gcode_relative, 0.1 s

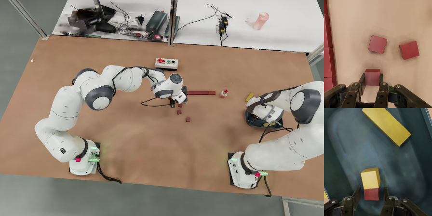R 362 -648 21, 11 -5 -99, -91 41 -12, 47. L 391 -36 20, 0 0 -100, -100 -9 0, 28. Camera -141 14 1178, 39 1 -92, 8 -100 2

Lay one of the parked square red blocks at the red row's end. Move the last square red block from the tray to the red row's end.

T1 G91 G1 X-1.8 Y1.9 Z3.9 A0.0 B0.0 C0.0 S6.6
T2 G91 G1 X4.0 Y6.3 Z8.8 A-0.1 B0.0 C0.0 S0.4
